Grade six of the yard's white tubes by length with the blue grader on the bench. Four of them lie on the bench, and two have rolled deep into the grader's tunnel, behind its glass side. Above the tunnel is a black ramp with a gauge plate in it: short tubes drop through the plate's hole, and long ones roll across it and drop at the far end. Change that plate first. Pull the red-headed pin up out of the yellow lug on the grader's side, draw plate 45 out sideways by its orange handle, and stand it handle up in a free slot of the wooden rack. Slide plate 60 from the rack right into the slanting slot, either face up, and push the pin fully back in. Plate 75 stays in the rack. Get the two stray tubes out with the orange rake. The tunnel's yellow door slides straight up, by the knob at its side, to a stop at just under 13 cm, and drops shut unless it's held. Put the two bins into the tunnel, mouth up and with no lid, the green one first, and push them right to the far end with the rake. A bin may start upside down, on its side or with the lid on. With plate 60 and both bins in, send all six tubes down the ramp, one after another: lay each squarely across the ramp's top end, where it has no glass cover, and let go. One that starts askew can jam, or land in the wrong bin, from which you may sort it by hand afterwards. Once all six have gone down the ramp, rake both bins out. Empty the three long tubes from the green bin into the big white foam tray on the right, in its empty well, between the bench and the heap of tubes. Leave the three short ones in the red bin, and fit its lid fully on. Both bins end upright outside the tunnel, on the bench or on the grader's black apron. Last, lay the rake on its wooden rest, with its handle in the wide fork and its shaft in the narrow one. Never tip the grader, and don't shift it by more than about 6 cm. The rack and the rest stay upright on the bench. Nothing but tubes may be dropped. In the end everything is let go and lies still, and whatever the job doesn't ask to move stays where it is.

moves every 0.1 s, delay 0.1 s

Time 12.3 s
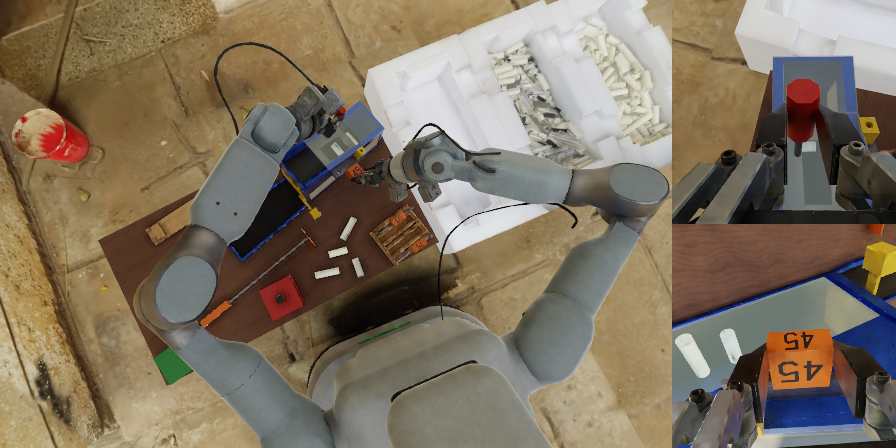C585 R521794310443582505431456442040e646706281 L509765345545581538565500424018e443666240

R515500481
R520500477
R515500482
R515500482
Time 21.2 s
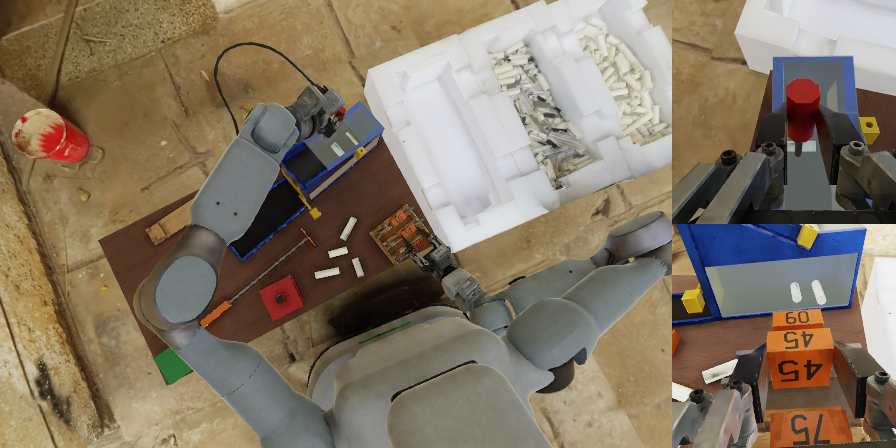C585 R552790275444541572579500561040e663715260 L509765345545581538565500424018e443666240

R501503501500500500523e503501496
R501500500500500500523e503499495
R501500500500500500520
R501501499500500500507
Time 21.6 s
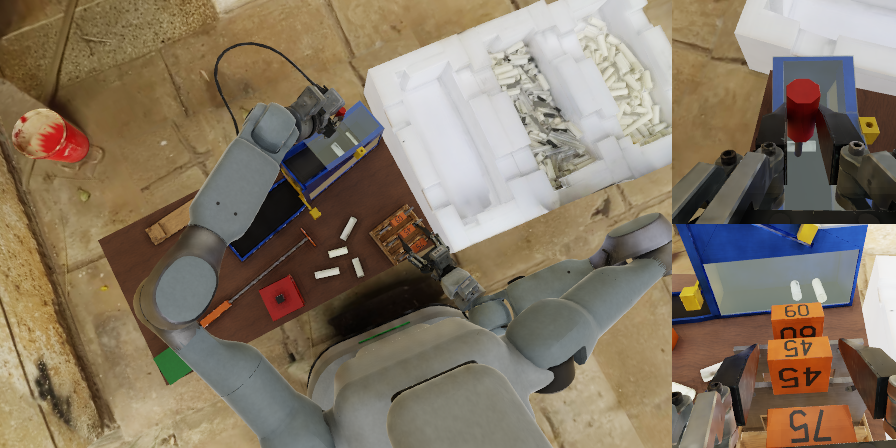C585 R552792276444540572579500561058e663716259 L509765345545581538565500424018e443666240

R501502500
R502502500
R501502500
hold
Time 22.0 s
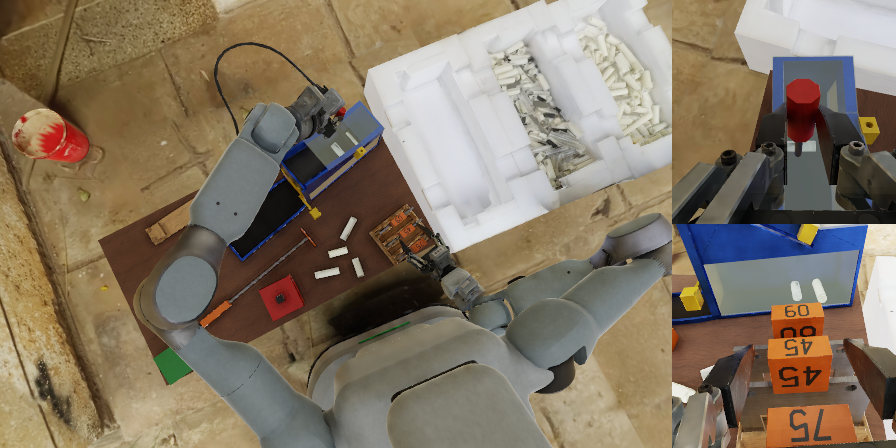C585 R552792276444540572579500561061e663715259 L509765345545581538565500424018e443666240

R496494505494500495500
R491487511488500491500
R489481510493500496500
R493487504
hold
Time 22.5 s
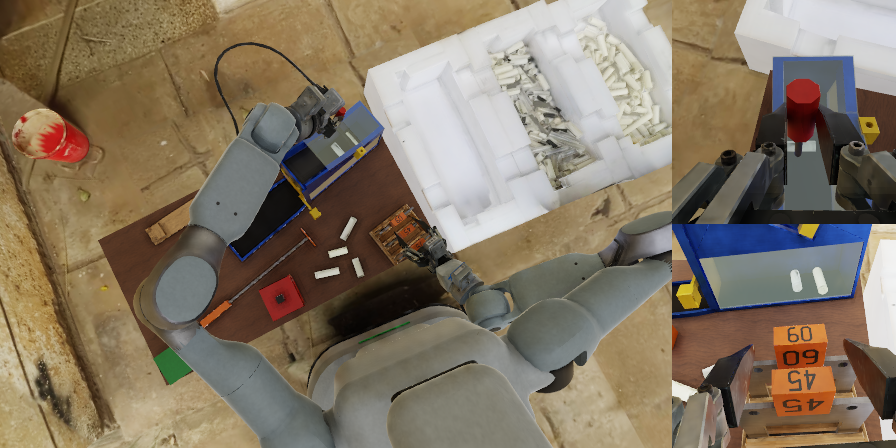C585 R550788279447551568579501561061e665710259 L509765345545581538565500424018e443666240

R502501499
R502501499
hold
R501502499
R501502500
R501501500
hold
R496506507
R490512515500500499500
R486513520500500499500
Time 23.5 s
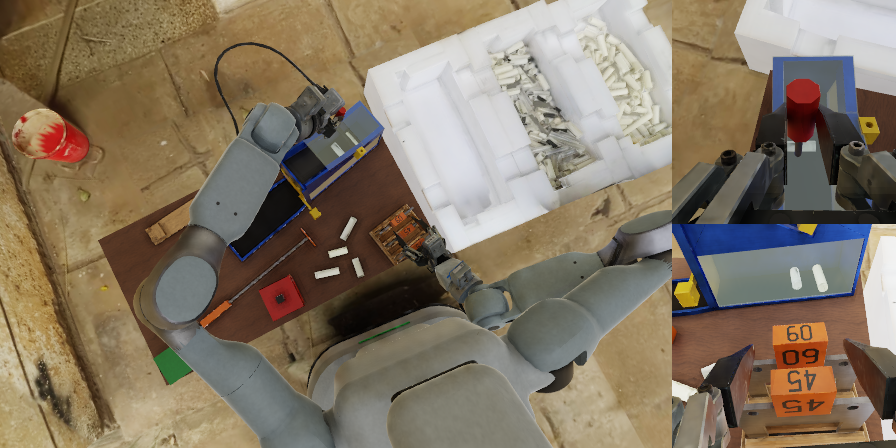C585 R549790280448552568579501561061e664711260 L509765345545581538565500424018e443666240

R486513520
R492507513500500499460
R498502505500500499460
R499500501500499500460
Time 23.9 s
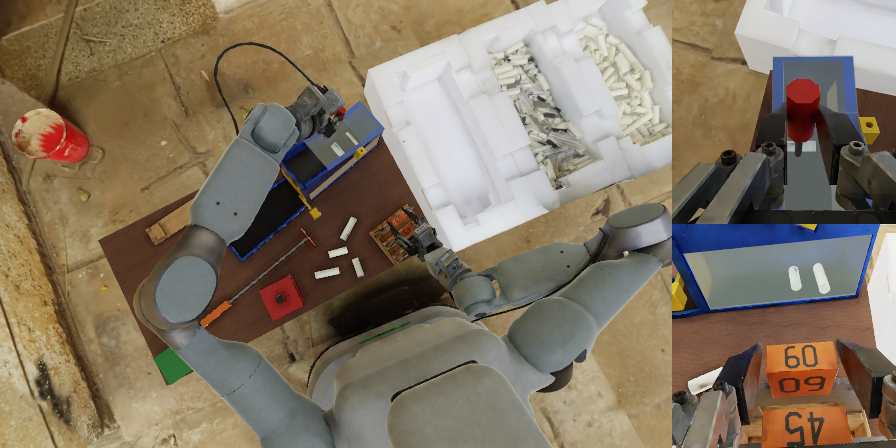C585 R545794286449553567579500561046e660715264 L509765345545581538565500424018e443666240

R499500500500499500461
R500500501500500500461
R500500500501500500461
R500491501500500500490
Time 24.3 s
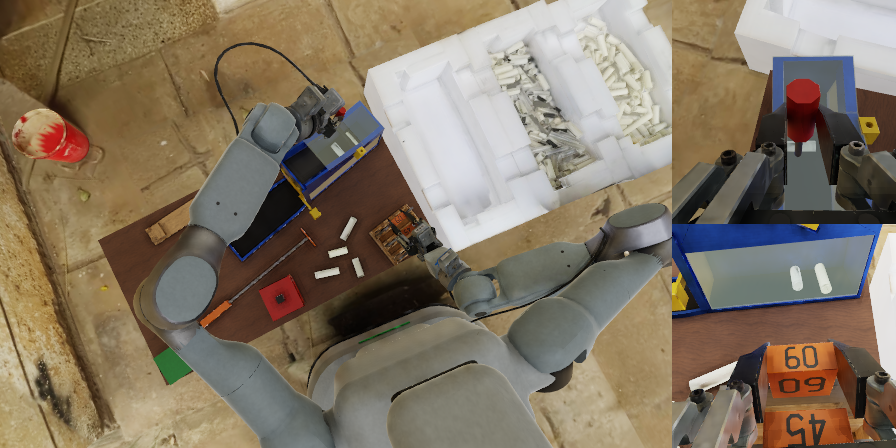C585 R545794286448553567579500561040e661714264 L509765345545581538565500424018e443666240

R499483502499500499490
R499476500501500501490
R499474497503500503490
R503476495504501504490
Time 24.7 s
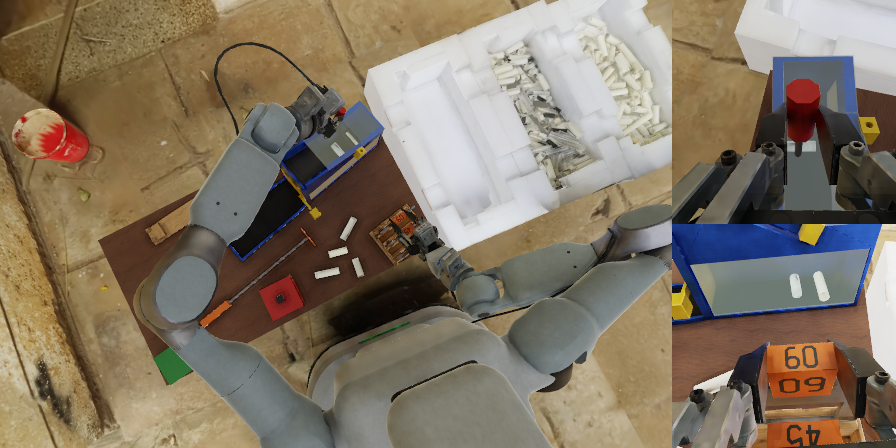C585 R545788286448553567579499561040e662712262 L509765345545581538565500424018e443666240

R504477494504500504490e510493487
R503488495e508496489
R501496498
hold
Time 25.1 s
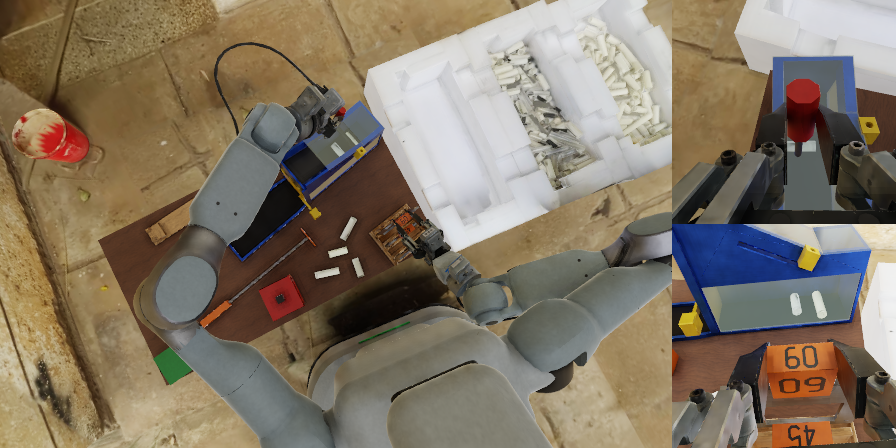C585 R546781284446548570579500561040e665709259 L509765345545581538565500424018e443666240

hold
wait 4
R498495502506495498490
R497491505511489495490
R499495506512488492490
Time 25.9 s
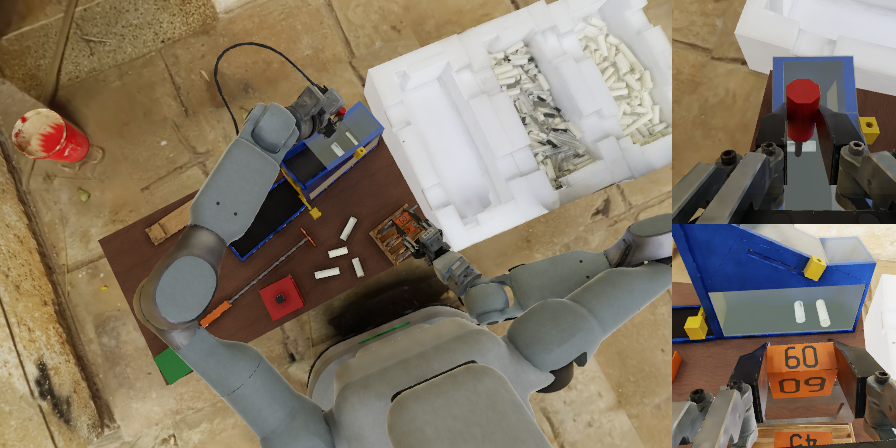C585 R545779284443545569575495566040e666708258 L509765345545581538565500424018e443666240

R499495507513488492490
R498497505512488492490
R501500505512488491490
R500501504512488491490
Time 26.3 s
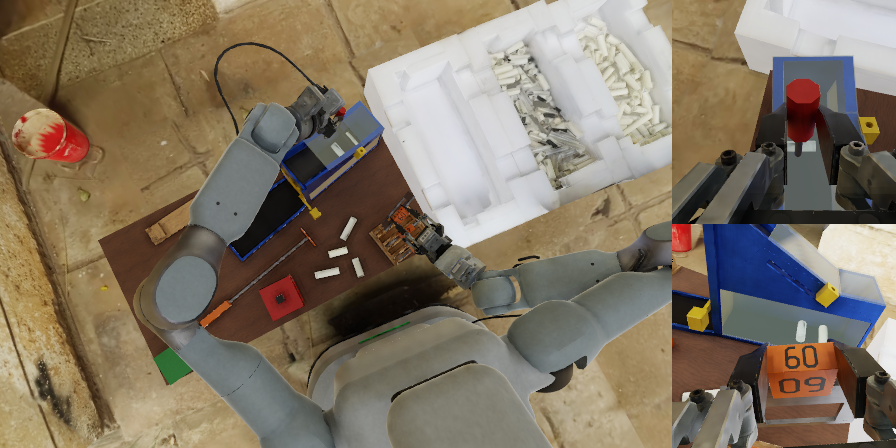C585 R543776286435539565560474576040e669702255 L509765345545581538565500424018e443666240

R500503504512488491490
R500504503512488491490
R501505504512489490490
R501505504511489490490
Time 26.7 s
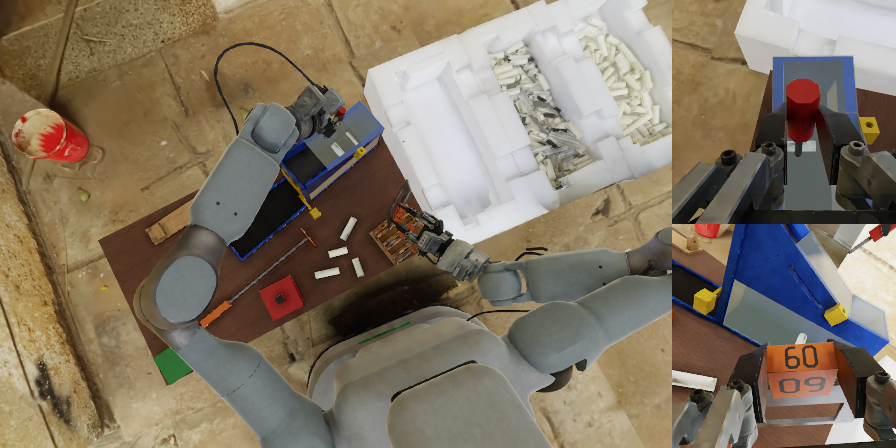C585 R542777286428537559541454579040e671697252 L509765345545581538565500424018e443666240

R500504504511488491490
R501504505512488491490
R501505505512489490490
R501505504512489490490
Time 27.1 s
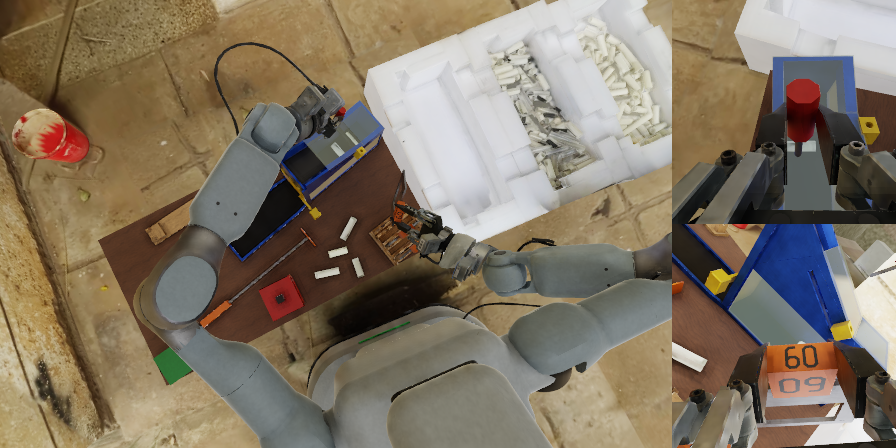C585 R542779286423538551519437576040e672694250 L509765345545581538565500424018e443666240

R500503504512488491490
R501504505511488490490
R501503505511489490490
R500502505512489491490
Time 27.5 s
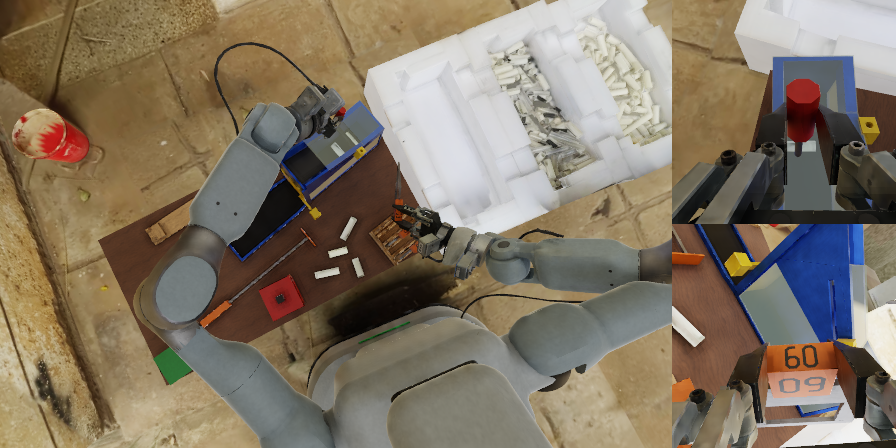C585 R541781286420542543496425566040e672692248 L509765345545581538565500424018e443666240

R499502505512488491490
R500503505512488491490
R500502505512488491490
R500502504511488491490
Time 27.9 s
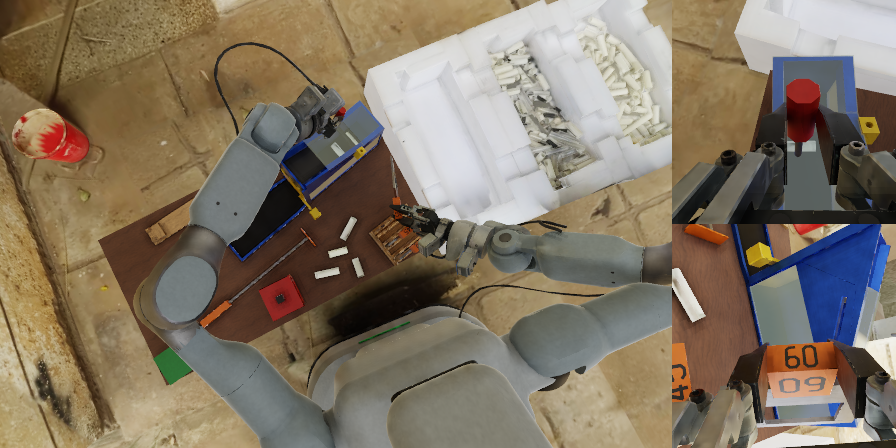C585 R541782287419546536474417549040e673691248 L509765345545581538565500424018e443666240

R499501505511488491490
R499501504512488491490
R498502504512488492490
R498502503511488492490
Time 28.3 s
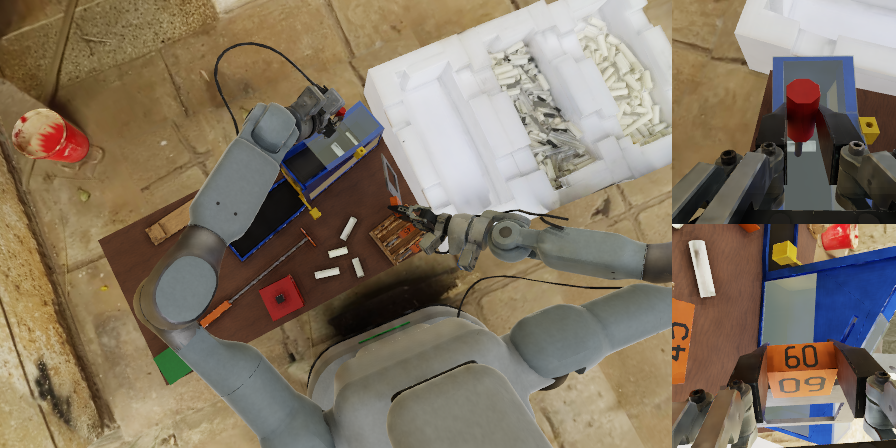C585 R541784287420552529455415528040e673691247 L509765345545581538565500424018e443666240

R498503503511488491490
R497503503512488492490
R497503502512488492490
R497504502511488491490
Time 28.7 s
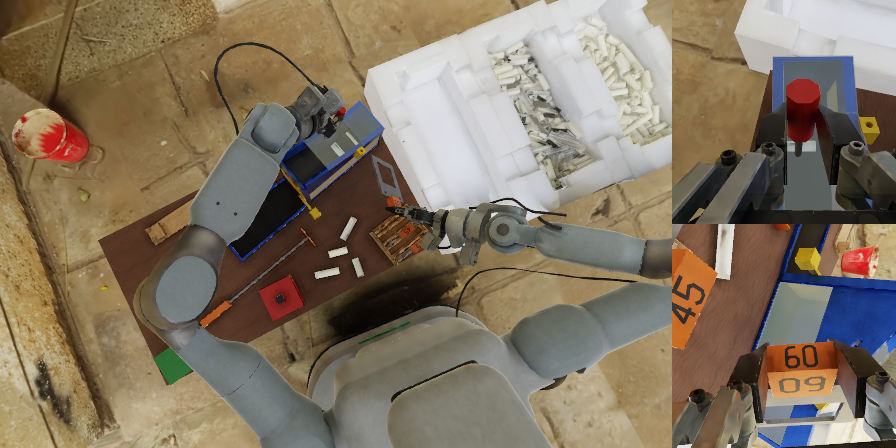C585 R541786287422558524441419505040e672692249 L509765345545581538565500424018e443666240

R496504502511487492490
R495505501511487492490
R497507502511488491490
R495507502511487492490
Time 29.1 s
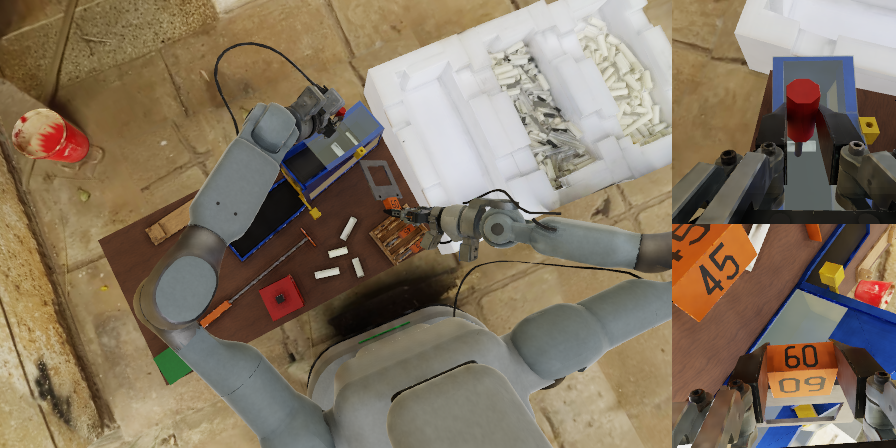C585 R540789287427565520432429481040e671694251 L509765345545581538565500424018e443666240

R494508503511487492490
R494509504510489492490e494515509
R494508504509490493490e495516508
R495507502506492495490
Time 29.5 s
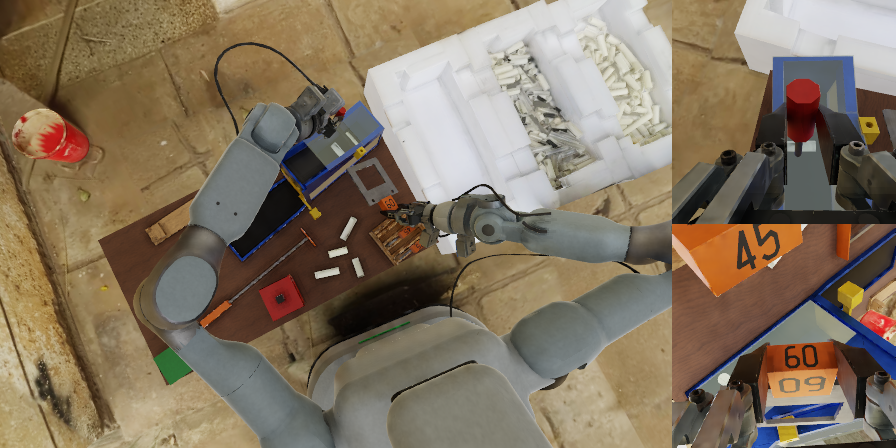C585 R539792288432571518429443458040e669698255 L509765345545581538565500424018e443666240

R496505502505494496490
R497505502504495497490
R496504502504495497490
R497505502504495497490
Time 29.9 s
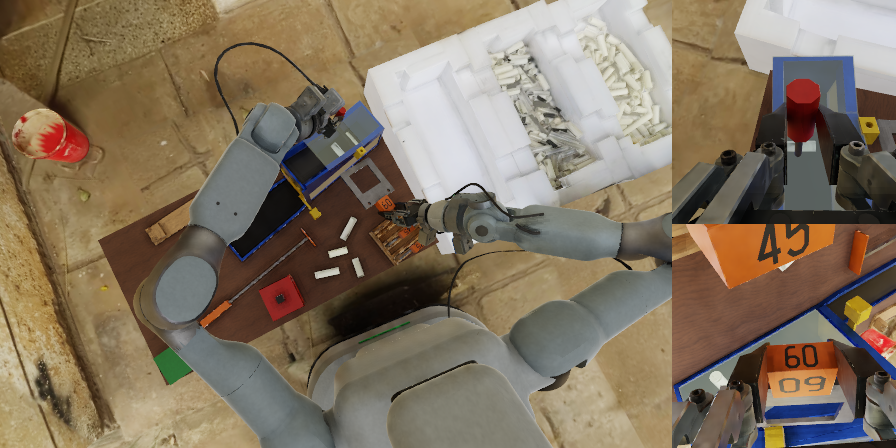C585 R538795289435574517430451448040e667702258 L509765345545581538565500424018e443666240

R496505501504495497490
R497504501503497498490
R498501500
hold
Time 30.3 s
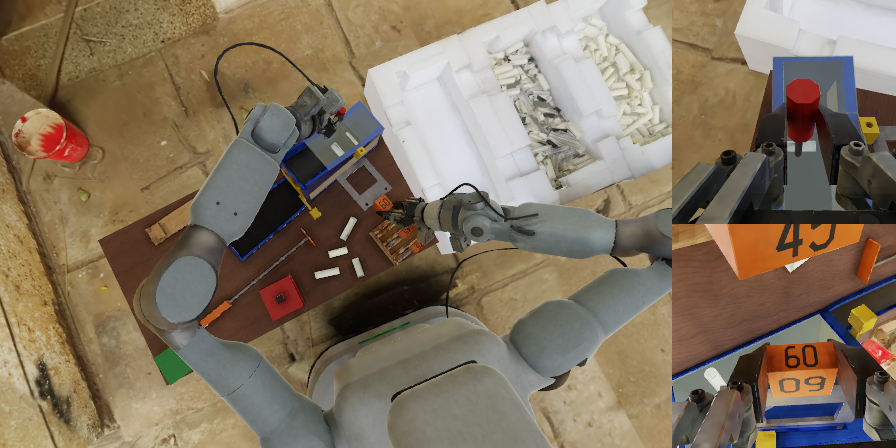C585 R537796289437575518432456441040e666703260 L509765345545581538565500424018e443666240

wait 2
R498499502499500499490
R497498505498500499490
R493498509
R493499511
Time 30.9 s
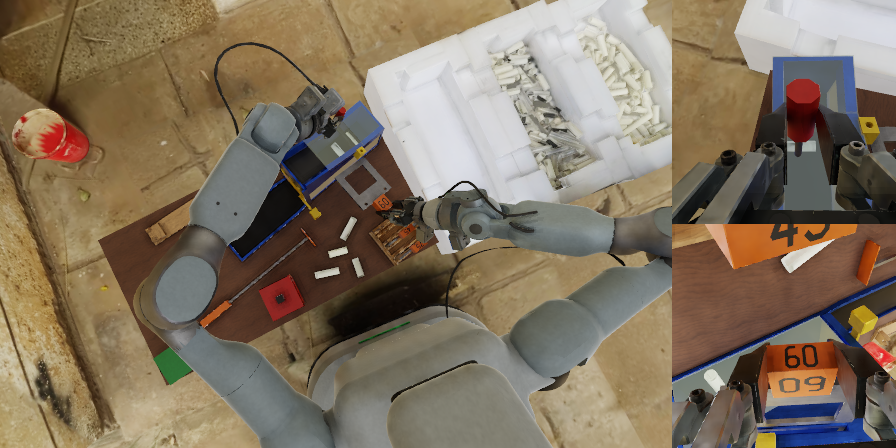C585 R536796290437576516431456442040e665704261 L509765345545581538565500424018e443666240

R493499508
R495499507
R495500506
R496500505
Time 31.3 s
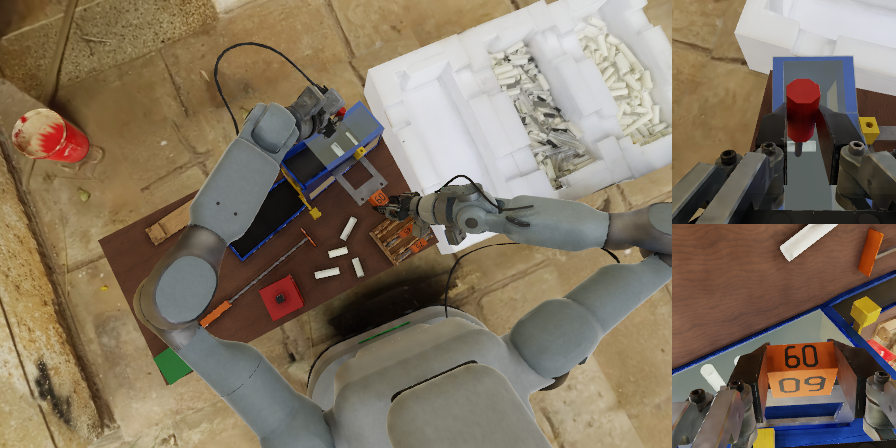C585 R534796293437576516431456442040e663706263 L509765345545581538565500424018e443666240

R496500505
R496499505
R496499505
R497500503
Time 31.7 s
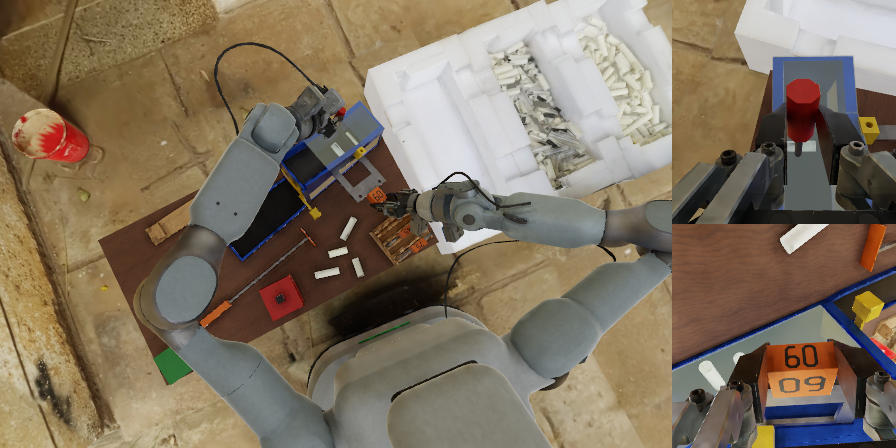C585 R532796295437576516431456442040e662707264 L509765345545581538565500424018e443666240

R498500502
hold
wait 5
R491500510
R483500520
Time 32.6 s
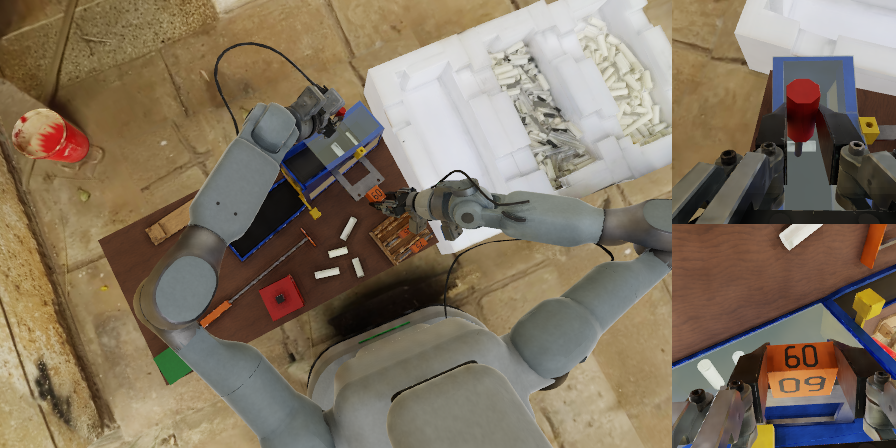C585 R531796296437576516431456442040e661708266 L509765345545581538565500424018e443666240

R479500525
R481499524
R487499517
R490499514
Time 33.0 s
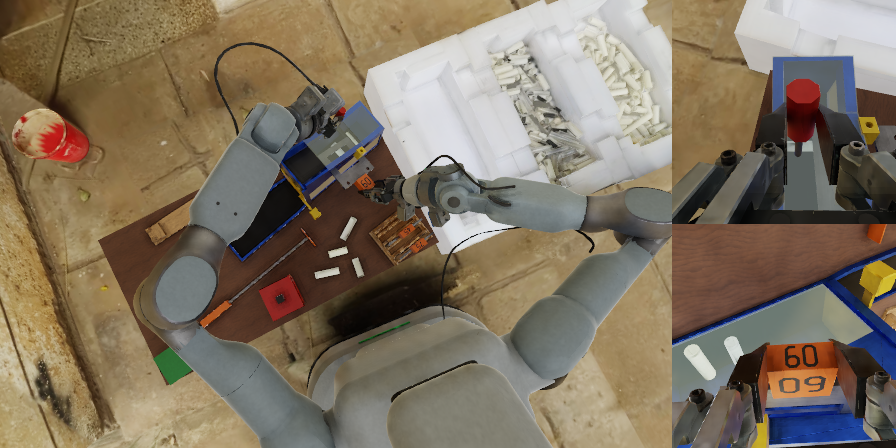C585 R524796304438576516431456442040e655712271 L509765345545581538565500424018e443666240

R490500512
R491499512
R493499510
R494499508
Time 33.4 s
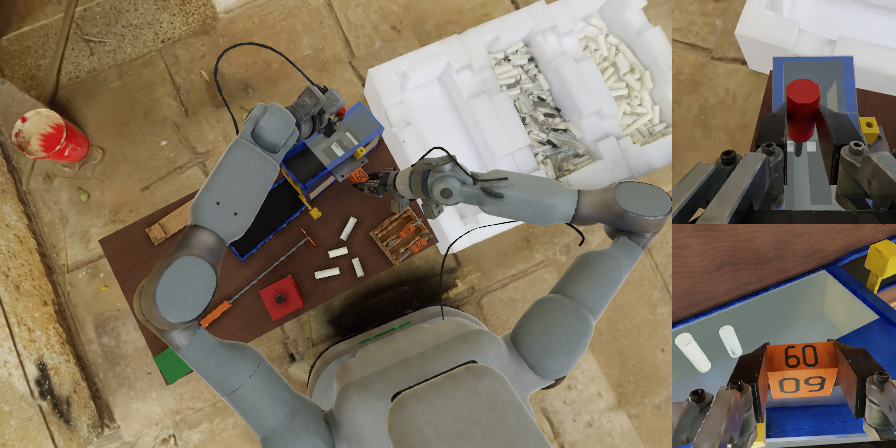C585 R520796309438576516431456442040e652714274 L509765345545581538565500424018e443666240

R495500507
R497500504
R497499504
R497499504
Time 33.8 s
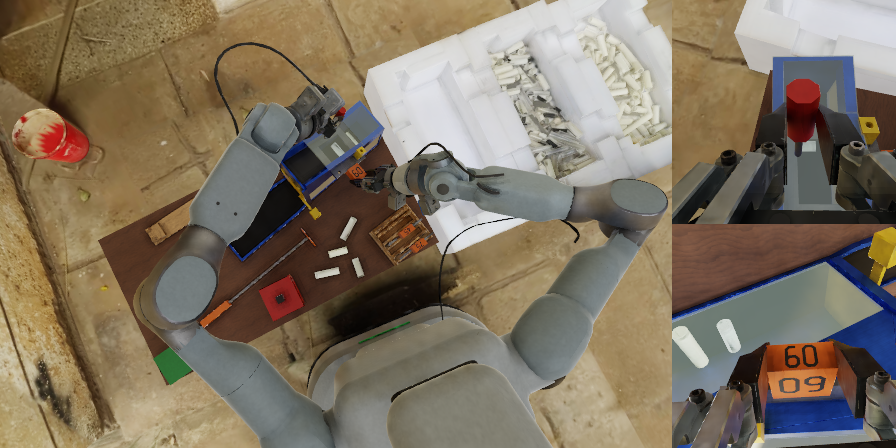C585 R519796311437576516431456442040e650715276 L509765345545581538565500424018e443666240

R496499506
R496499505
R498499504
R499499502
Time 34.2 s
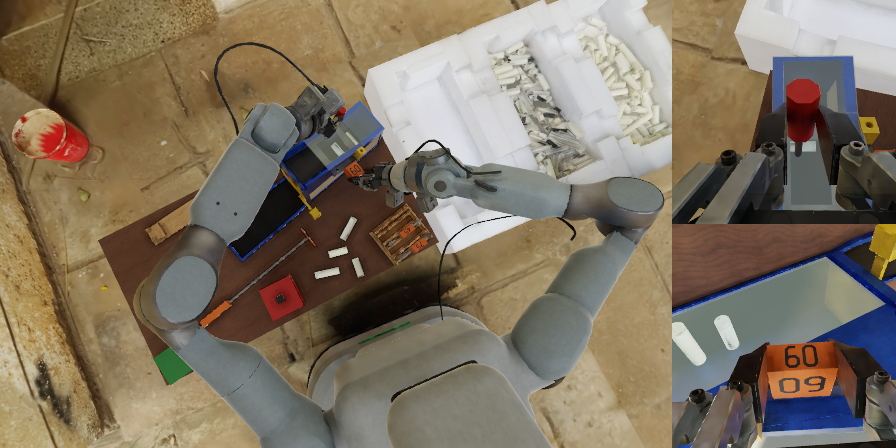C585 R518796312438576516431456442040e649715277 L509765345545581538565500424018e443666240

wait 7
R499499501500500500523 L514502495
R499499501500500500523 L528504489
R500500501500500500520 L532504486
R502503498499500499507 L532505486498501501490
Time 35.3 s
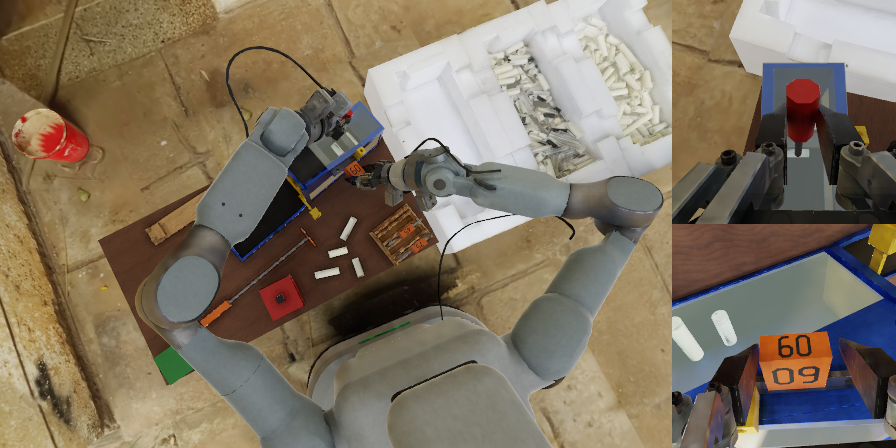C585 R517795313437576516432456442058e648715277 L514765343544581538565500424018e444666241

R502503498 L533507488498499502490
R502503498 L532505488
R502503498 L526514486
R502503497 L523522485501502499490
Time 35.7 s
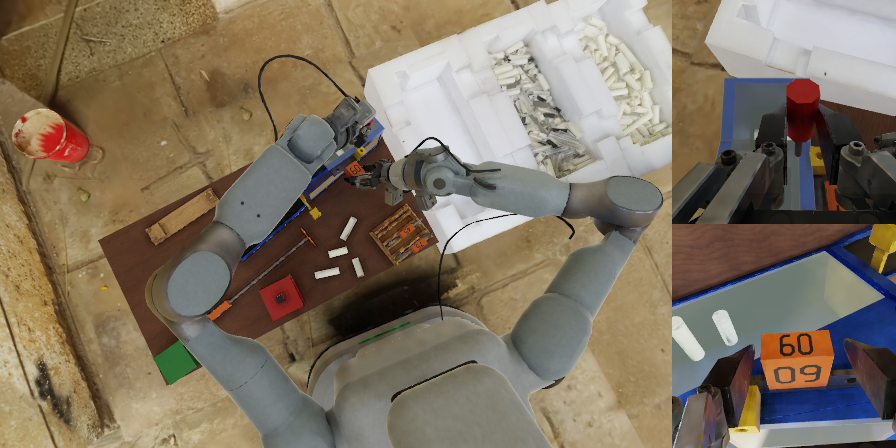C585 R517795313437576516431456442061e648715277 L526768339542582538566500425018e447666243

R502503497 L518518486
R502503497 L505516490
R502503497 L495516495
R512491495e510488495 L495514494
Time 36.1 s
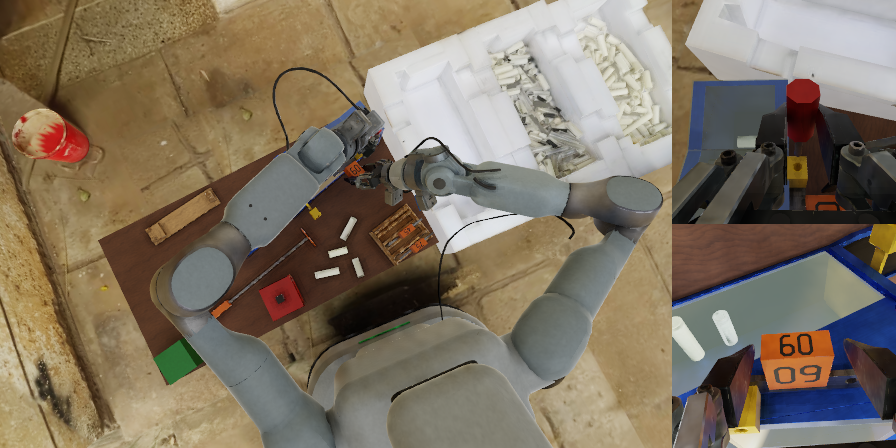C585 R517795313437576516431456442061e649714277 L531774335544581538565500424018e447670244

R521480493e519480488 L497506497
R520477497
R520479499
R523480503
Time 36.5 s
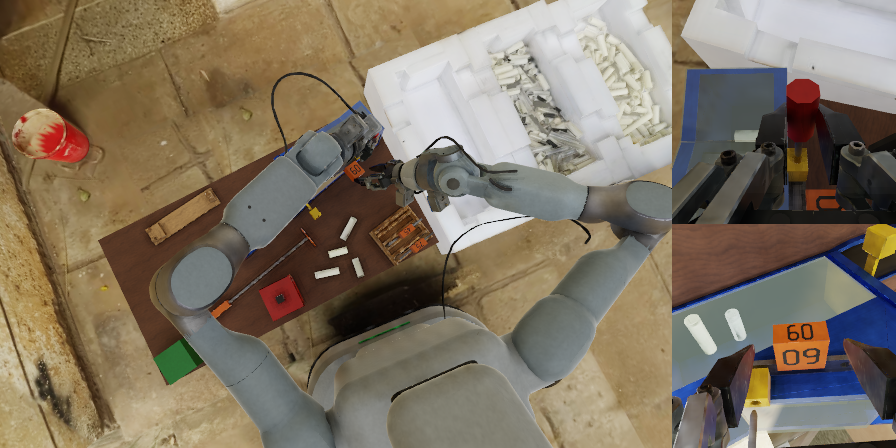C585 R524789312438577515431456442061e654709273 L529777334544582537565500424018e446671244

R523482506
R513489503
R510492503
R511492503
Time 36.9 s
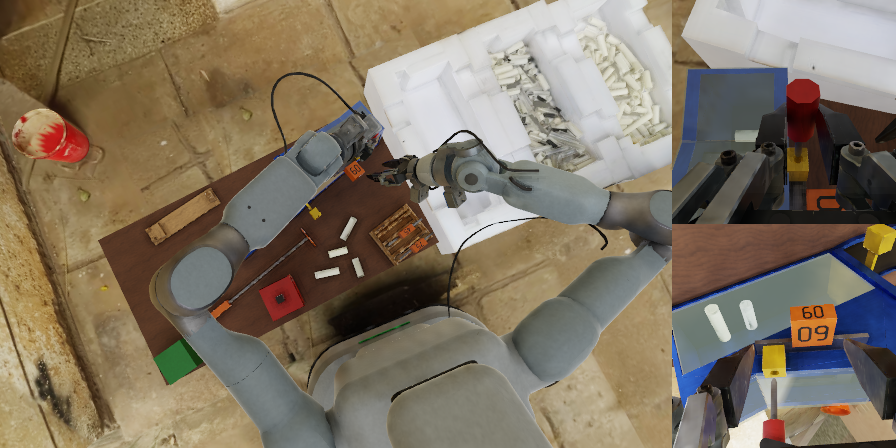C585 R531783313438577516431456442061e660704268 L529777334544582537565500424018e446671244

R513492505
R510493504
R508495503
R506495503
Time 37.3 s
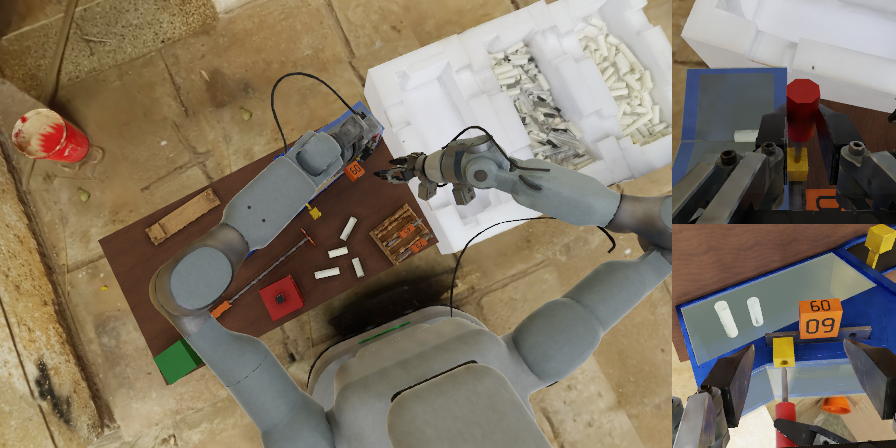C585 R536781314438577515431456442061e662702266 L529777334544582537565500424018e446671244

R506496502
R506496503
R505497502
R505496503
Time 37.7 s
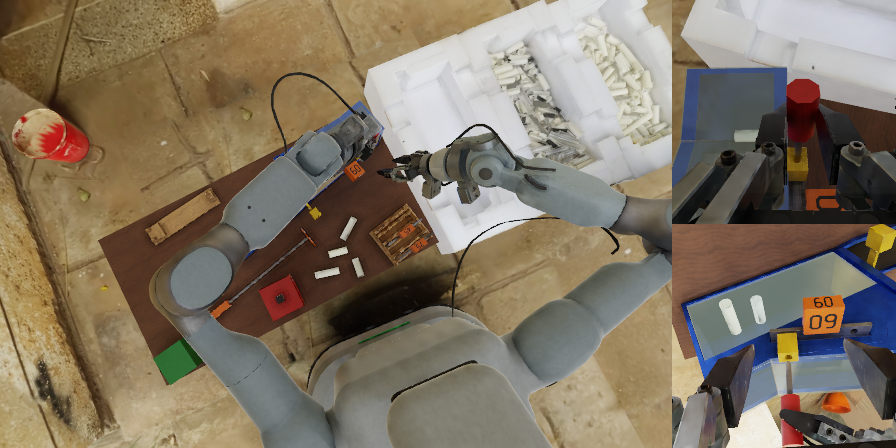C585 R538779315438577515431456442061e663701264 L529777334544582537565500424018e446671244

R505497502
R503498502e501493499
Re500494500
hold
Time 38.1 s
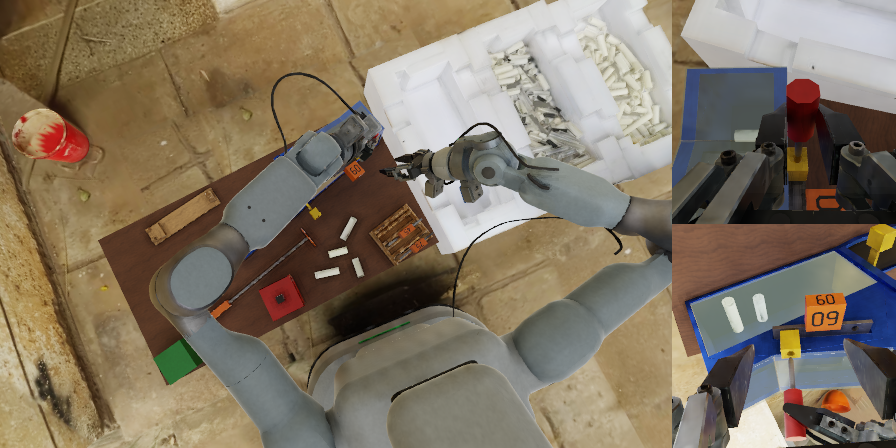C585 R539779315438577515431456442061e664700264 L529777334544582537565500424018e446671244

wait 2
L500501500
L499502500
L498503499
L498504499
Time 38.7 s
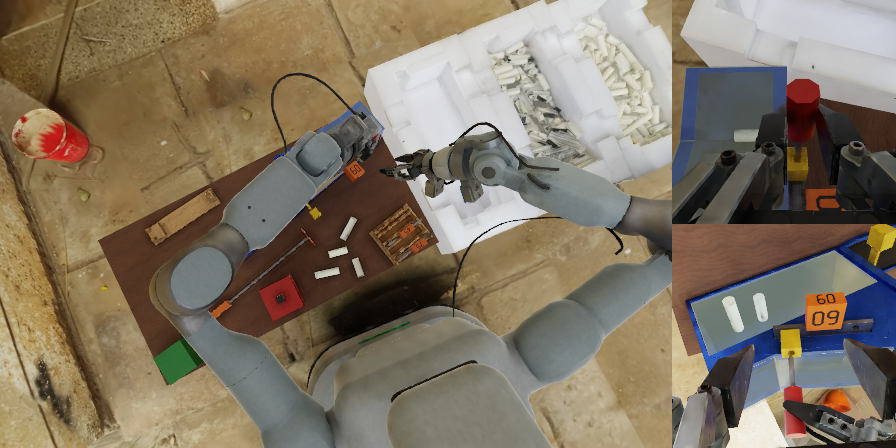C585 R539778316438577516431456442061e664699264 L529777334544582537565500424018e446671244

L498505498
L498505498
L498505499
L498505499
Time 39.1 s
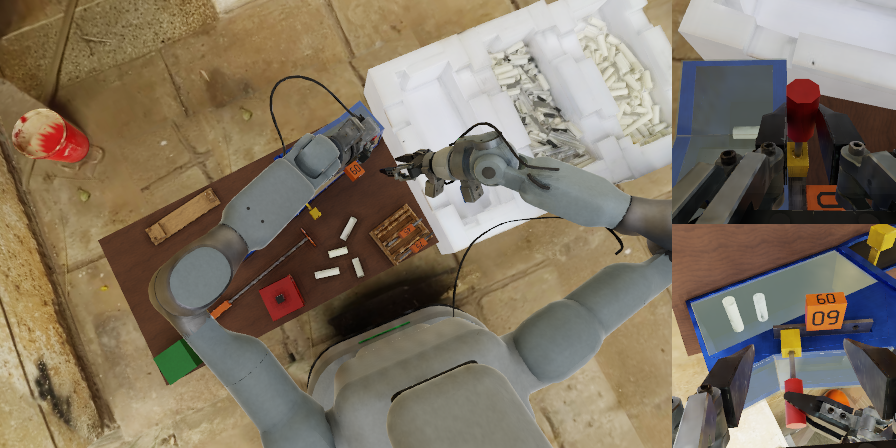C585 R539778316438577516431456442061e664699264 L528779333544582537565500424018e445672244

L499503500e496506499
Le496505499
L501499501
L500498501
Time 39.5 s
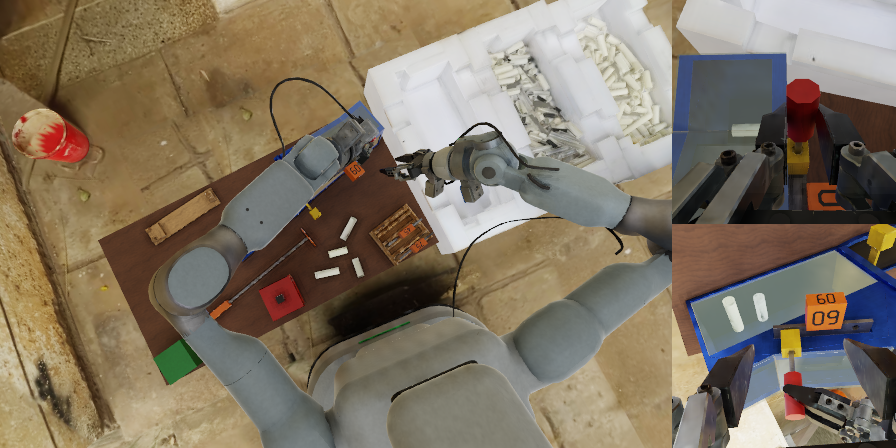C585 R539778316438577516431456442061e664699264 L528781333544582537565500424018e444674244

L500498501
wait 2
L498505499
L496510497
L496513495
L497509497
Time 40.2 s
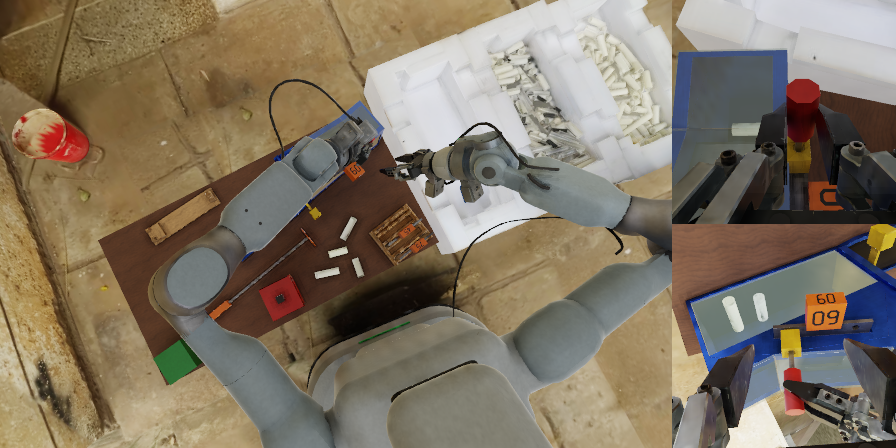C585 R539778316438577516431456442061e664699264 L527782333544582537565500424018e444675244

L498507498
L497507498
L497508498e495509498
L498507498e495509498
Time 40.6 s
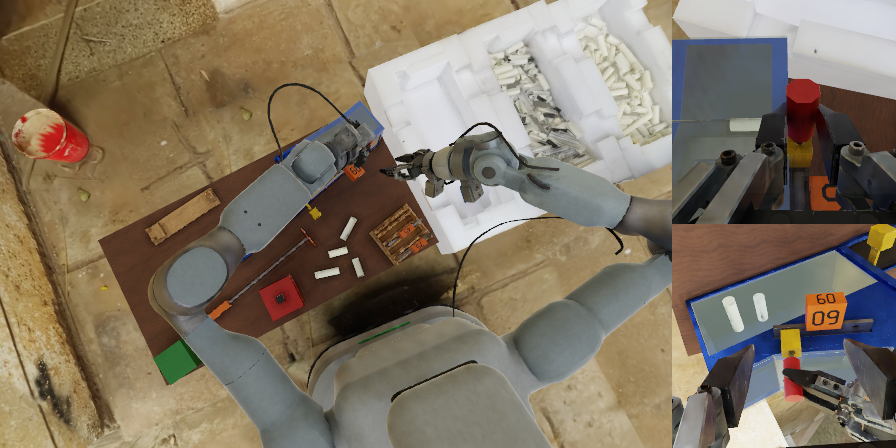C585 R539778316438577516431456442061e664699264 L526785332544582537565500424018e443676243

L499505498
L498505498
L499505498
L499504499
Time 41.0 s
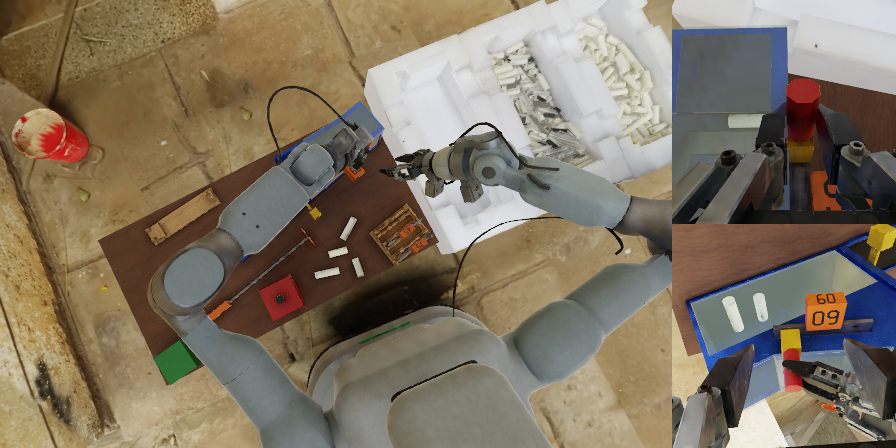C585 R539778316438577516431456442061e664699264 L526787331544582537565500424018e442679243

L499503499
L499503499
L499503499
L499503499
L499503499
L499503499
L499503499
L499503499
L499503499
L499503499
L499503499
L499503499
L499503499500500500523
L499503499500500500523
L499502499500499500519
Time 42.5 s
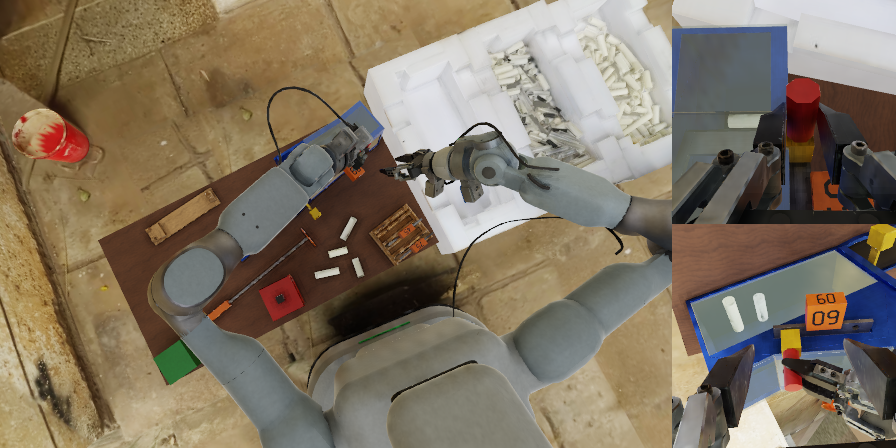C585 R539778316438577516431456442061e664699264 L525787331544581538565500424026e442679243

L500500500500500500506
hold
hold
hold
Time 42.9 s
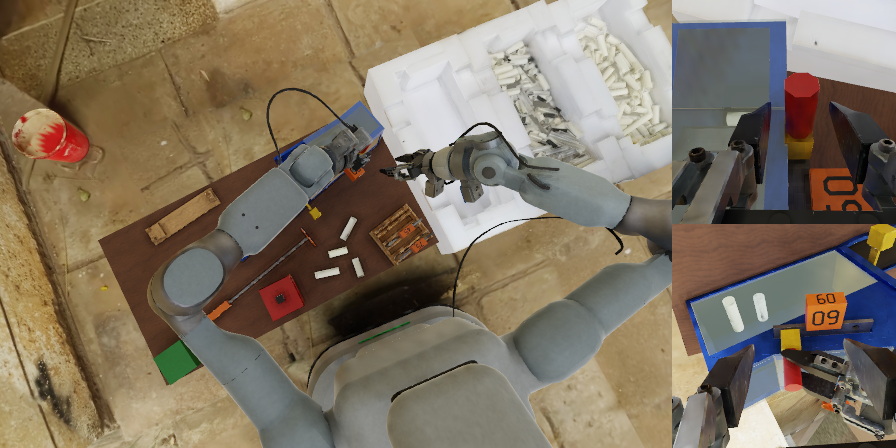C585 R539778316438577516431456442061e664699264 L525788331544581537565500424039e441679242

L494488494500499499500
L487477486
L483470483501498499500
L488479475501496495500
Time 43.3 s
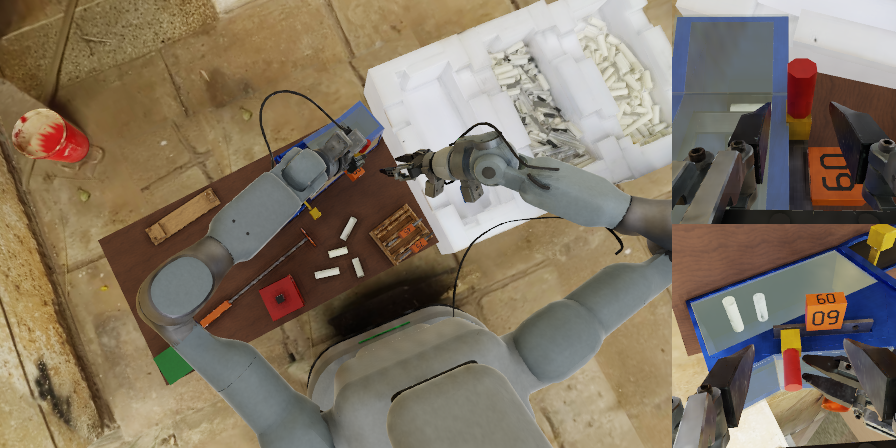C585 R539778316438577516431456442061e664699264 L521783328544581538566499425039e437676238

L491489467501493492500
L492496463501492492500
L493498461501492491500
L491500461501492491500e469518458
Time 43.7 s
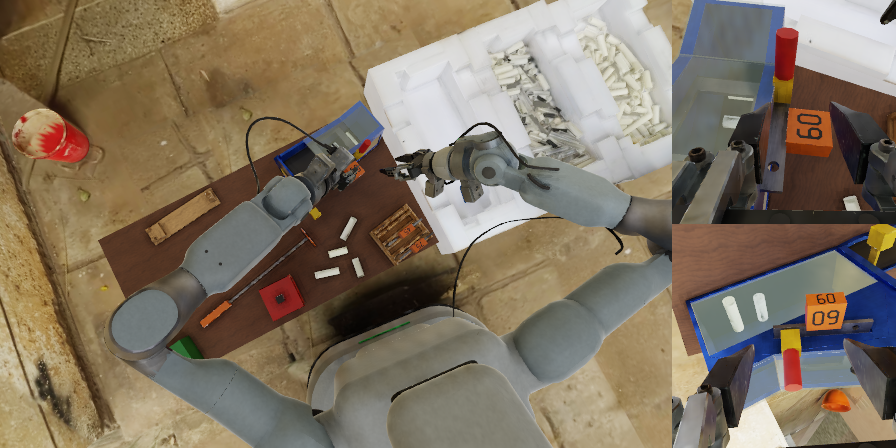C585 R539778316438577516431456442061e664699264 L516777317548575546573495432039e425676225

L489502461501492491500e471520456
R489506492502500496500 L491499463501493491500
R478512485503500491500 L489500464501493493500
R467513474502498490500e471509534 L487501465501492493500
